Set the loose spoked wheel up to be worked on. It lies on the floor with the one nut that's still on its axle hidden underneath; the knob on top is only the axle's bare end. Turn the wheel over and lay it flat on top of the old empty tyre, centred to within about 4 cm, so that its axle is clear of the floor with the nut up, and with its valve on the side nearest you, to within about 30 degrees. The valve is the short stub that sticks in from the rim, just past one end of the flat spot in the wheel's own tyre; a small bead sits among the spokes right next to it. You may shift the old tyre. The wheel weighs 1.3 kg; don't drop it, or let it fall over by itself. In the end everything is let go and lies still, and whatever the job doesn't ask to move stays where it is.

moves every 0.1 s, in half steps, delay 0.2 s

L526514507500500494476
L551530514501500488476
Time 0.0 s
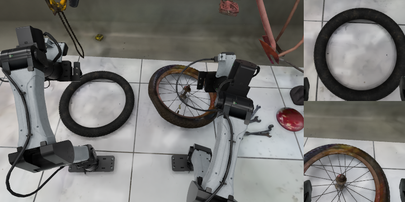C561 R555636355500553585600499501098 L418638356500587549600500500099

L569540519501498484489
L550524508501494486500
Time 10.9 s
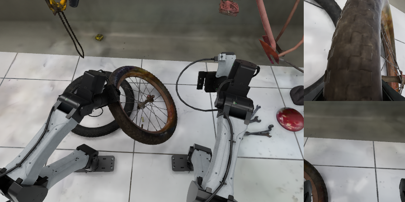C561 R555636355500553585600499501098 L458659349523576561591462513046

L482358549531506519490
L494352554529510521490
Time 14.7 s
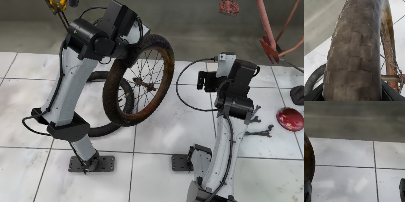C561 R555636355500553585600499501098 L482616363524576560577523440046

hold
hold
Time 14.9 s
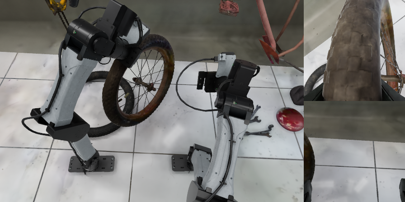C561 R555636355500553585600499501098 L482616362524576560577523440046

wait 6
L502496490502508504490
L505490478506516508490
L507482466511524513490
L506474460515530517490
L500466456521532519490
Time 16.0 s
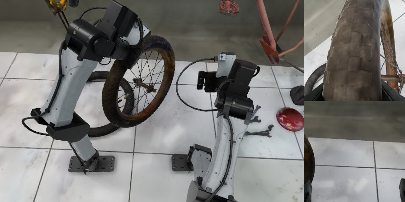C561 R555636355500553585600499501098 L483616360525577559573525437046

L496466456523534521490
L490462460527532523490
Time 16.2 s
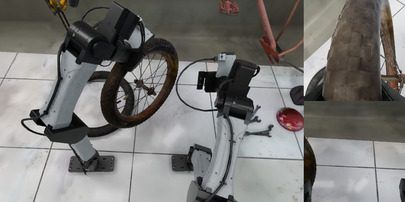C561 R555636355500553585600499501098 L485614356529576559567528431046

L486462463531530525490
L465460478535520532490
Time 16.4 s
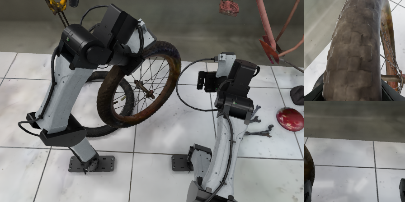C561 R555636355500553585600499501098 L485611352533573560559534427046

L448456492541512534490
L421458515540492538490
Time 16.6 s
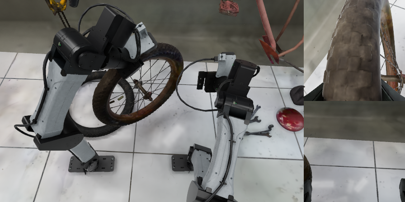C561 R555636355500553585600499501098 L485608347535570561552540424046

L402462534540478538490
L420476539532476535490
